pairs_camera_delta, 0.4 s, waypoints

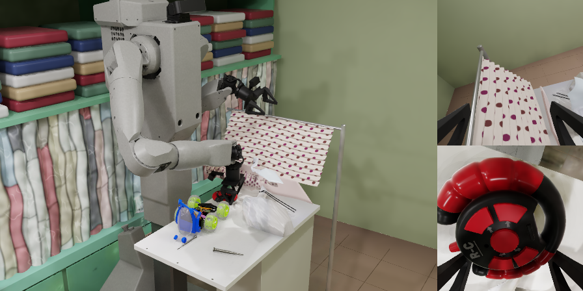R 60 216 1925, 2 91 41, 36 -39 85, 82. L 209 -159 1931, 78 50 -38, -63 55 -55, 89. Camera 882, 0 -94 -34

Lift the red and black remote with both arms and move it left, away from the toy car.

R: position x=-6 y=-27 z=-10 rotation rx=+1.5 ry=+3.0 rz=+2.1 grip=-10 | L: position x=+0 y=+0 z=+0 rotation rx=-0.1 ry=-0.1 rz=+0.0
